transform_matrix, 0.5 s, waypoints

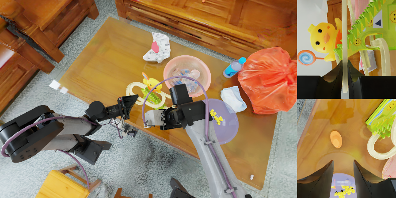R 298 -47 356, -9 29 -95, 84 54 9, 33. L 320 146 361, 69 -72 -8, -1 9 -100, 7. Camera 151 -3 986, 29 14 -95, 44 -90 0
right matrix: -0.543 0.836 -0.086 0.298 0.790 0.542 0.286 -0.047 0.286 0.088 -0.954 0.356; gripper: 0.033
left matrix: -0.727 -0.013 0.686 0.320 -0.684 0.094 -0.723 0.146 -0.055 -0.996 -0.077 0.361; gripper: 0.007

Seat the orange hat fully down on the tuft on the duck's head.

right matrix: -0.683 0.719 -0.127 0.298 0.711 0.694 0.112 -0.073 0.168 -0.013 -0.986 0.269
left matrix: -0.728 -0.012 0.686 0.320 -0.684 0.094 -0.724 0.146 -0.056 -0.995 -0.077 0.362; gripper: 0.000
